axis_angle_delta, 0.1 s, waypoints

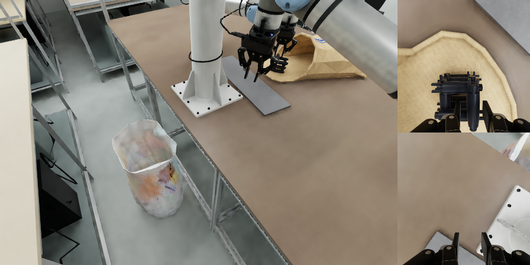R 5 -248 223, -8 6 -100, -48 87 9, 33. L 416 -36 92, 1 0 -100, -58 82 -1, 33. Camera -474 -682 634, 34 57 -75, 85 -52 -2

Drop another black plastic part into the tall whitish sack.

right position: 0.0 0.0 0.1; rotation: -0.11 -0.69 0.72 0.1; gripper: 3.3
left position: -0.2 0.1 -0.5; rotation: 0.84 0.51 0.17 0.4; gripper: 0.0
